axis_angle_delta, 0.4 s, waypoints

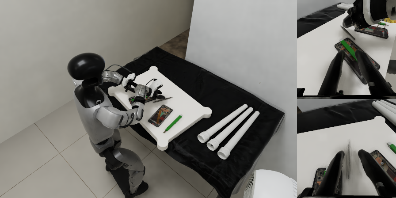R 404 -2 92, 78 -19 -59, -23 -97 1, 31. L 315 109 94, 57 -68 -47, -77 -64 1, 22. Camera -189 -674 1015, 40 55 -73, 81 -59 0

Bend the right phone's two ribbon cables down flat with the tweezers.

right position: 1.2 0.1 -0.1; rotation: -0.06 -0.27 -0.96 3.2; gripper: 3.1
left position: 0.0 0.0 0.0; rotation: 0.92 -0.34 0.19 0.1; gripper: 2.1
